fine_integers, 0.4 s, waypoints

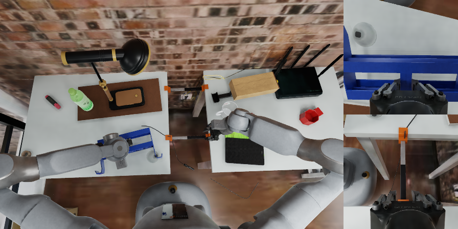R 405 -180 32, 2 37 -93, 100 -1 1, 36. L 373 233 80, 25 6 -97, -21 98 0, 24. Camera 168 5 1148, 31 -1 -95, -4 -100 0
40544,-17981,3208,-20231,-20136,-4067,3610,37280,23274,7953,-3085,28631,409,2393

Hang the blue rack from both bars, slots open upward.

40533,-17991,3208,-20235,-20132,-4063,3646,39323,23515,7885,-7146,28966,-85,0
